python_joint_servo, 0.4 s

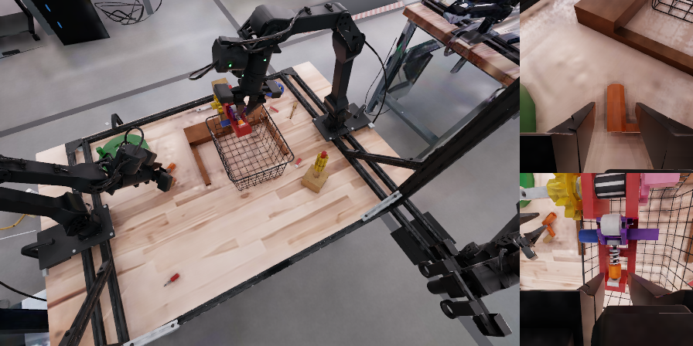R joints -3 99 106 -80 2 89, 23 -89 246, 3 27 -96, -3 -96 -27, 20. L joints 11 71 14 11 -16 -15, 97 195 38, 39 -60 -70, -85 -53 -2, 37. Camera -445 102 774, 44 -23 -87, -46 -89 1
right.servo_j([-0.048, 1.735, 1.844, -1.397, 0.029, 1.550])
right.gripper.move(0.020)
left.servo_j([0.187, 1.231, 0.241, 0.185, -0.273, -0.259])
left.gripper.move(0.037)

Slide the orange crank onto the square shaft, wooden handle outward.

right.gripper.move(0.019)
left.servo_j([0.193, 1.275, 0.246, 0.220, -0.268, -0.253])
left.gripper.move(0.038)
